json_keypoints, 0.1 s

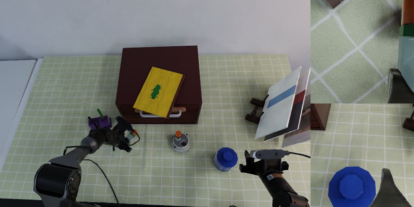R 220 -278 195, 75 7 -66, 10 -100 0, 43. L 304 221 24, 24 -20 -95, -61 -79 1, 24. Camera 3 -11 945, 47 10 -88, 7 -99 -8
{"right": {"points": [130.3, -286.2, 274.4, 216.9, -246.1, 195.0, 223.2, -309.1, 195.3]}, "left": {"points": [274.9, 244.7, 138.1, 290.0, 203.4, 24.3, 317.0, 238.1, 23.8]}}

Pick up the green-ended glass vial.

{"right": {"points": [130.4, -286.2, 274.3, 216.9, -245.8, 194.8, 223.3, -309.5, 195.2]}, "left": {"points": [265.1, 237.2, 170.8, 291.9, 208.1, 57.1, 304.8, 223.4, 58.0]}}
